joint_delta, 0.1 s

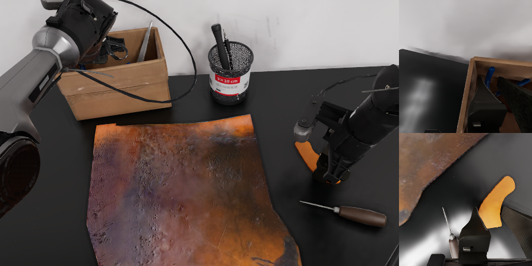R joints 10 116 -71 19 40 -60, 392 -199 13, 12 19 -98, 84 -54 0, 48. L joints -17 141 -129 34 58 -39, 596 247 108, 53 34 -78, 30 -93 -20, 31. Camera 40 30 575, 61 -1 -79, -4 -100 -2

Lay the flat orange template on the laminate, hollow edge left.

R500503505496491501491 L500500500500500500501
